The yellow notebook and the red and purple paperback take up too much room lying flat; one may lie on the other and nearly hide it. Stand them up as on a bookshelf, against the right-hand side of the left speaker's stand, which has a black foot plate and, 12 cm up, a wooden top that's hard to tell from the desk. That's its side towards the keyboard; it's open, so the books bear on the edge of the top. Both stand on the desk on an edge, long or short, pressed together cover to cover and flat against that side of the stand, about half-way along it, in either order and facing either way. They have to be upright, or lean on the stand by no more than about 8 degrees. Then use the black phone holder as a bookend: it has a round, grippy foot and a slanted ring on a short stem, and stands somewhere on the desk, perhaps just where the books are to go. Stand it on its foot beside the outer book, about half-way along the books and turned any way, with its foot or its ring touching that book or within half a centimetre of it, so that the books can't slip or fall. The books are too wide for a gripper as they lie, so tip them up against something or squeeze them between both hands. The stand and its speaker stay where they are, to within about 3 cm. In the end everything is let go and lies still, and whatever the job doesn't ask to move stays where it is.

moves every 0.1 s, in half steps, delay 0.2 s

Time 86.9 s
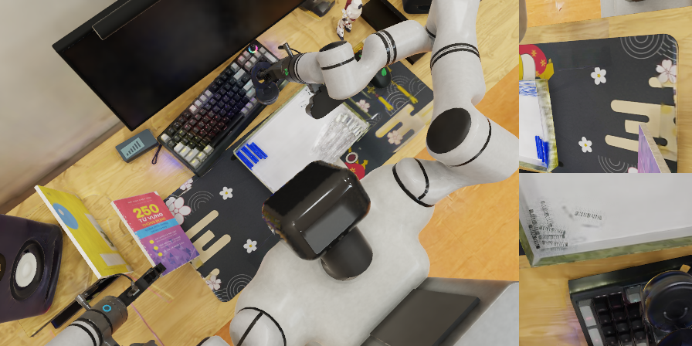C576 R508716367467583544421501439019e583646353 L452705253527586544432549445009e449612173

R389496410500476503490e396528477 L394492554477502548492
R389496407500476503490e397526467 L418516533484504532492
R389496404500476503490 L442536518494504520492
R390496406500474503490 L475538500497500506492
R392496404500474503490 L490522504
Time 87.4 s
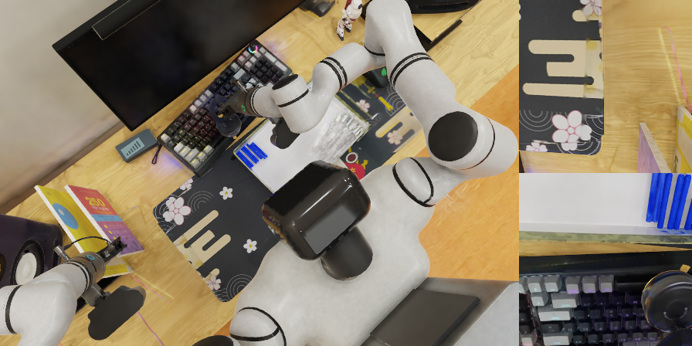C576 R482716346458583536435501424019e558652348 L429707261495597524425512435009e437607190

R392496402500474503490 L494512506
R392496402499474501490 L496510501
R396502409499476501490 L494508503
R396506414499478504490 L494508503
R403520424500484503490 L494504503
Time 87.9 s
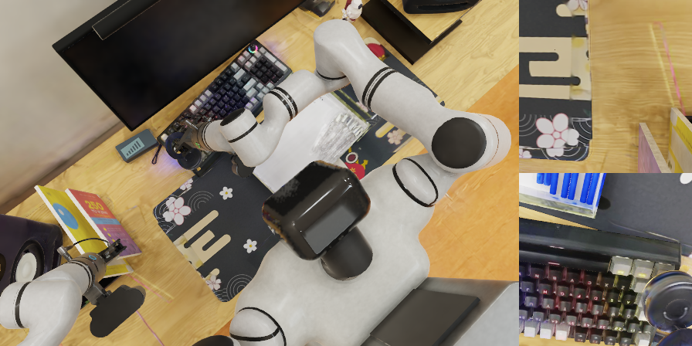C576 R454717322451583526454501411019e535651334 L428712261494597523424511435009e435611192

R406526433499490501490 L496500504
R411534439499492501490 L494500503
R414536441497490503490 L494500503
R445534456499492501490 L494500503
R472526469e482492459
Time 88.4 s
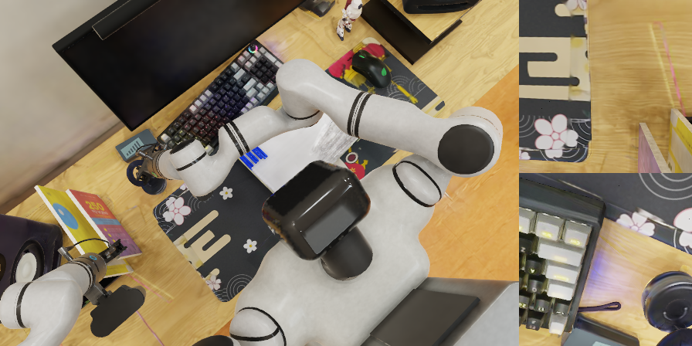C576 R433724310449583522461501408019e522649318 L427713261494597523425511435009e435612192

R489518483e490490482
R492508494
R496506493
R497508491
R499506490
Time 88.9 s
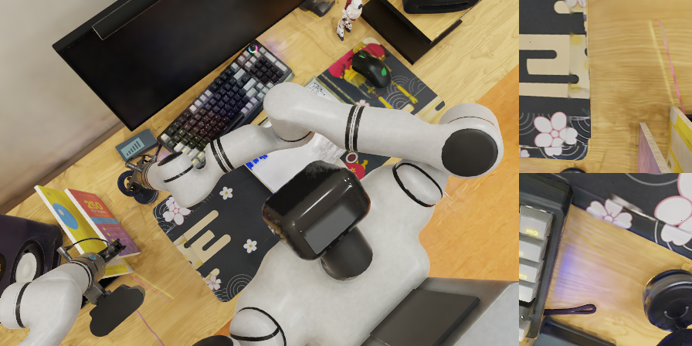C576 R428729307448583521463501407019e519648309 L427712261493597524424511435009e435612192

R500506489e497494500
R503504489
R503504489
R503504489
R503504489
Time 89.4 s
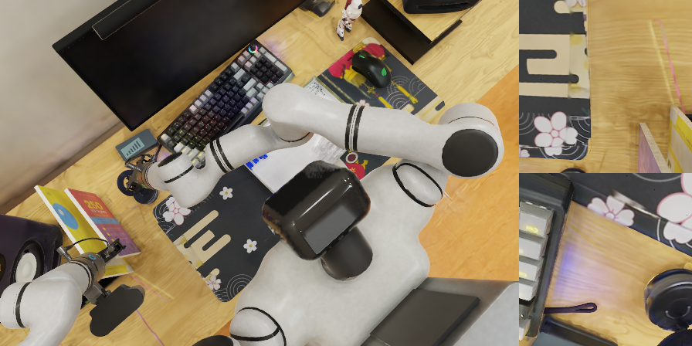C576 R427729307448582522463501407019e518647309 L427712261493597524424511435009e435612192

R501504490
R501504490
R503504489 L500504500
R503504489 L501506499
R501504490 L500500500
R500504489 L500500500
R500504489
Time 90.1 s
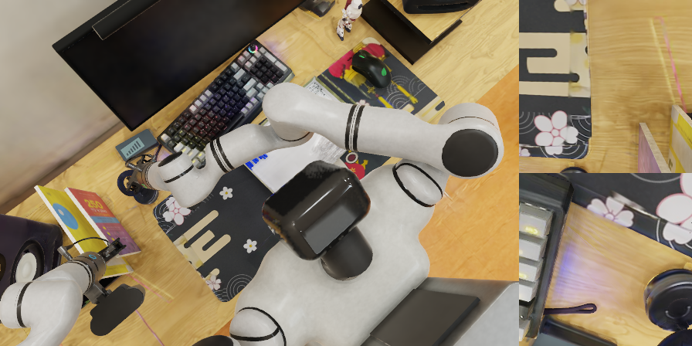C576 R427729307448583522463501407019e518647309 L427713261493597524424511436009e435612192

R501504490
R501504490
R501504490
R501504490 L501502499
R501504490 L501506499
R501504490 L503508497
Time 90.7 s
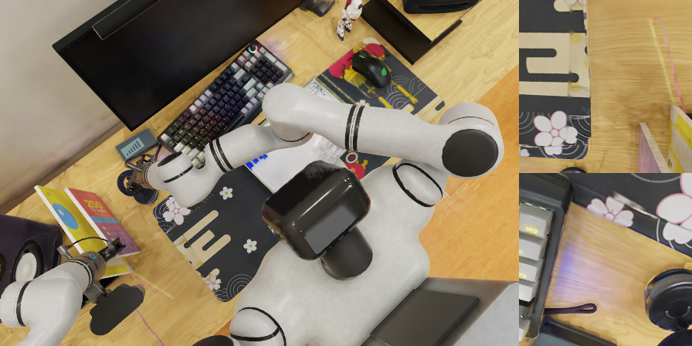C576 R427729307448583522463501407019e518647309 L427713261493597524424511435009e435612192

R501504490 L501508496
R501504490 L503510494501500501492
R501504490 L501510493
R501504490 L500500500
R501504490 L500500500
